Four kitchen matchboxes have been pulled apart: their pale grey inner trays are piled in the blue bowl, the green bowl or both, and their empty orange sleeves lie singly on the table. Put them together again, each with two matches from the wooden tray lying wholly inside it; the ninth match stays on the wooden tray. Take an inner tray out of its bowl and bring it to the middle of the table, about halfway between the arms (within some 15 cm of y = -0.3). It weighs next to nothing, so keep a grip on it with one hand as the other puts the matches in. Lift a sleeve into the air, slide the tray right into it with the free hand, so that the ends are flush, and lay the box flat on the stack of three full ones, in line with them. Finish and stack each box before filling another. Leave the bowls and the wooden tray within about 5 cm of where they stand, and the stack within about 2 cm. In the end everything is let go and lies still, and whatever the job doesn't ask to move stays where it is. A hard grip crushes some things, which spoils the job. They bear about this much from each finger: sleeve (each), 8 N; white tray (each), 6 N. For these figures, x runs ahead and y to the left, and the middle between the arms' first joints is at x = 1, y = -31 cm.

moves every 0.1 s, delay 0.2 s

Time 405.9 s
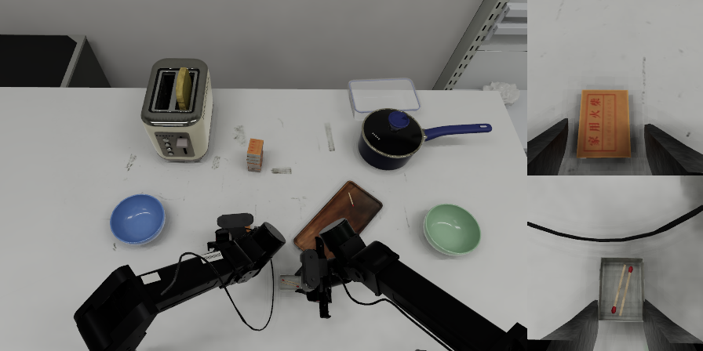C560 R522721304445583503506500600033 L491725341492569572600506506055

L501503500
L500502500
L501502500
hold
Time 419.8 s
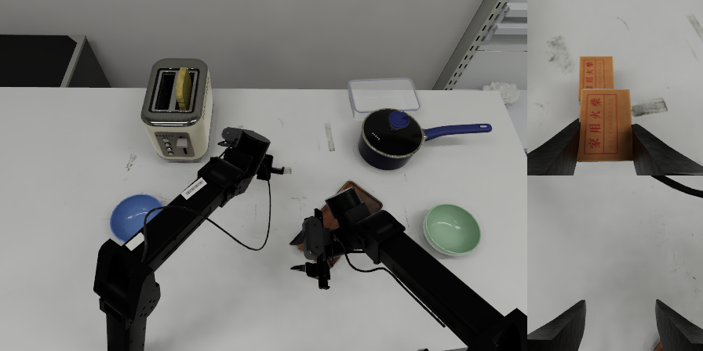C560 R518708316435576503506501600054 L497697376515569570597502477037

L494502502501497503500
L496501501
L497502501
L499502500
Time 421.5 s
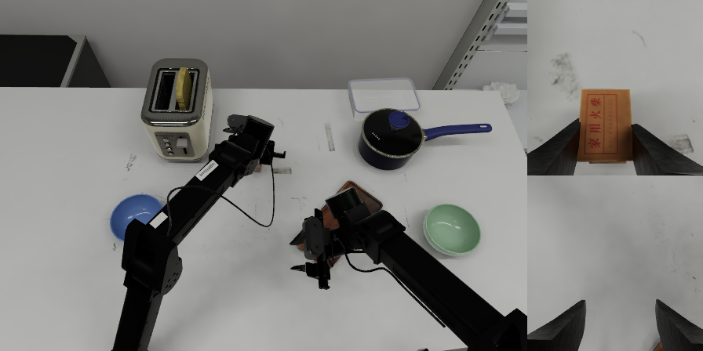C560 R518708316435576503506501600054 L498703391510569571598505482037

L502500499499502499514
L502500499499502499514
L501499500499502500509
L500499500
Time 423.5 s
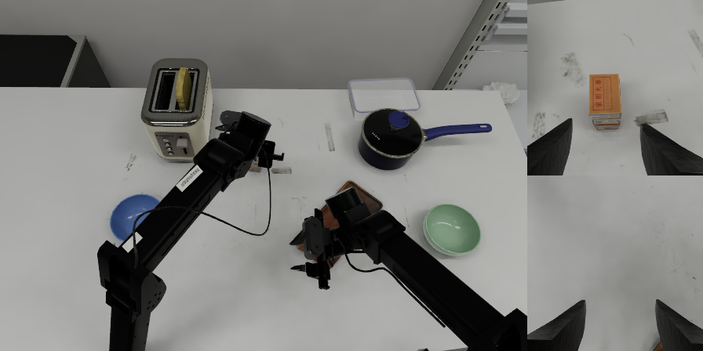C560 R518708316435576503506501600054 L496686379512570570598505478049

L499499499
hold
hold
hold
hold
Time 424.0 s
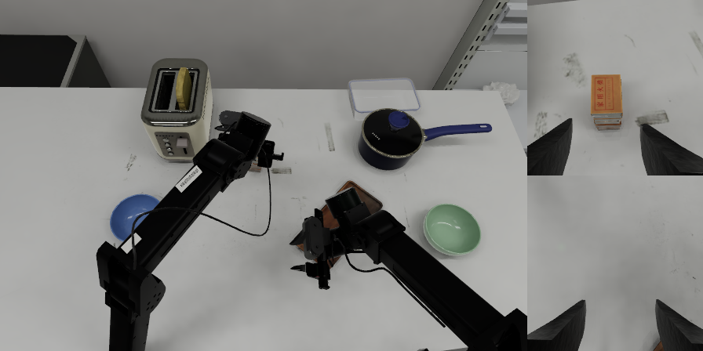C560 R518708316435576503506501600054 L496686378511570571598505479049

hold
hold
hold
hold
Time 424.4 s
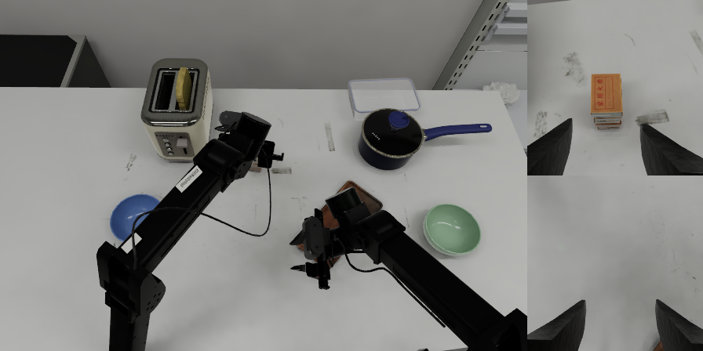C560 R518708316435576503506501600054 L496686378511570571598505479049

hold
hold
hold
hold
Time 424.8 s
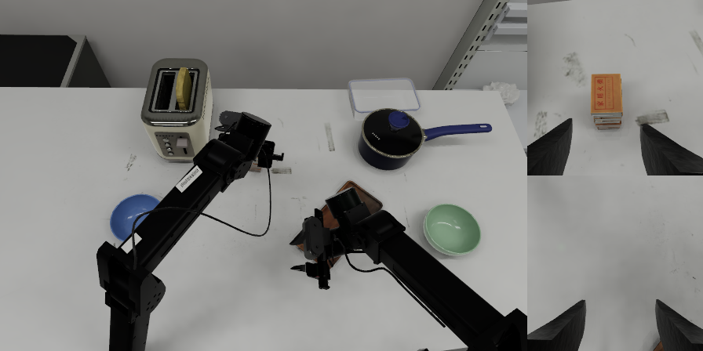C560 R518708316435576503506501600054 L496686378511570571598505479050

hold
hold
hold
hold
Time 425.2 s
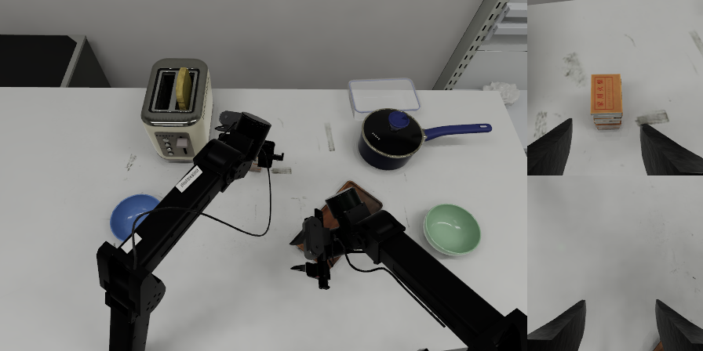C560 R518708316435576503506501600054 L496686378511570571598505479049

done
